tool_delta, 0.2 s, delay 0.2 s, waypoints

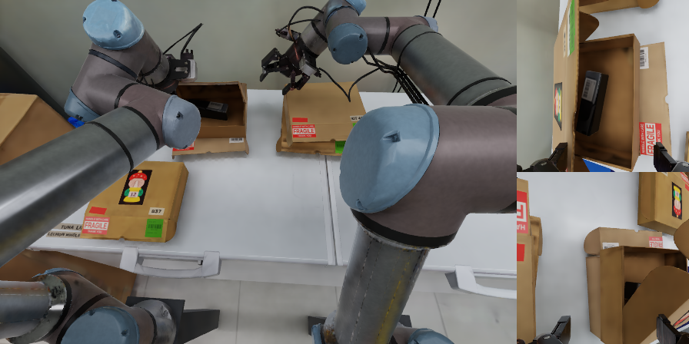R 32 527 625, -59 81 0, -81 -59 1, 88. L -231 471 517, 0 89 45, 0 45 -89, 88. Camera 750, -2 87 50, 100 2 0

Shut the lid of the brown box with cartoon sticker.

R500500500500499500500 L501599581496500500500
